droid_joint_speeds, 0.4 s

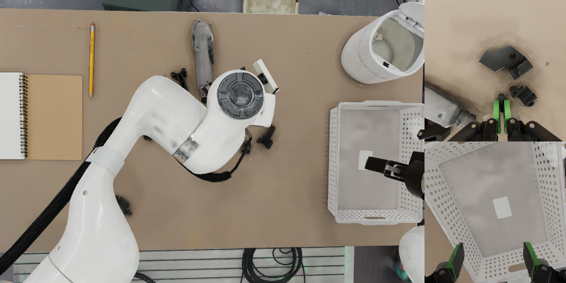R joints 2 -13 -4 -137 -1 125 18, 461 -429 127, 0 0 -100, -30 -95 0, 83. L joints -34 50 -7 -62 6 112 13, 599 -70 13, -1 0 -100, -80 -60 1, 4. Camera 557 -4 803, -5 -6 -100, 0 -100 6

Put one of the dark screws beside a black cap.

[0.00, 0.00, 0.00, 0.00, 0.00, 0.00, 0.00, 0.00, 0.00, -0.01, 0.00, -0.03, 0.00, 0.03, 0.00, 0.81]
